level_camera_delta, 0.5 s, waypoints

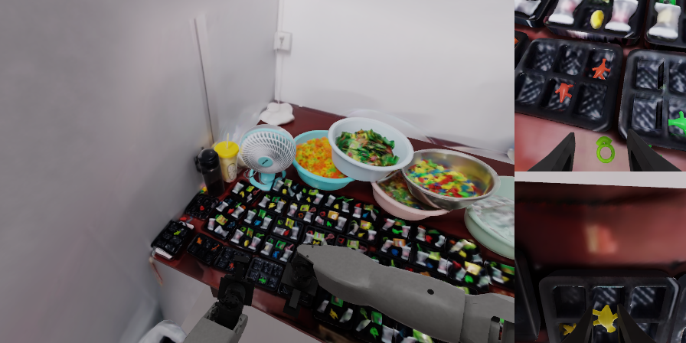R 133 834 316, 1 100 0, -92 0 38, 19. L -52 835 351, 7 70 71, 98 7 -16, 41. Base. Camera 873, 0 70 72, 100 -1 0

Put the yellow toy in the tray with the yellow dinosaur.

R500500500500499500494 L502510495500500500494 B500500500
